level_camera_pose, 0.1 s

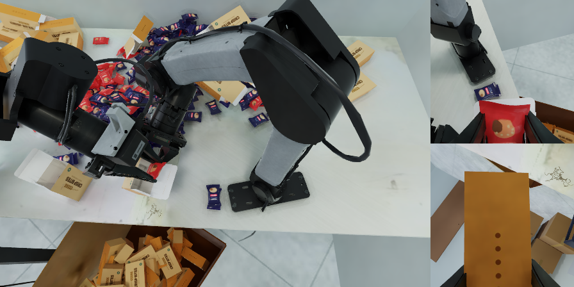R -152 461 174, -46 51 -73, 83 54 -14, 40. L -108 370 132, 74 62 -27, -33 -1 -94, 29. Camera 599, -1 90 44, 100 1 0
R462615293454551427583554486040 L473592283574562473467499406029

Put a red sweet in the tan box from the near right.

R463615292455548425583552483039 L473592283574562473467499406018
